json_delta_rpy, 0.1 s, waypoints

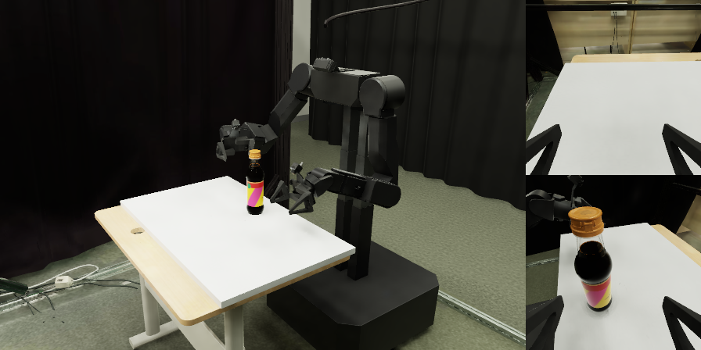R 398 -117 186, 28 90 -33, 96 -30 1, 99. L 446 223 127, 94 -1 -35, -1 -100 0, 99. Camera 1218 1257 700, -53 -78 -34, -83 56 0

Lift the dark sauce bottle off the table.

{"right": {"position": {"x": -0.3, "y": 29.0, "z": 12.1}, "rotation": {"roll": -0.4, "pitch": 0.8, "yaw": 19.0}}, "left": {"position": {"x": -0.2, "y": 1.0, "z": -2.0}}}
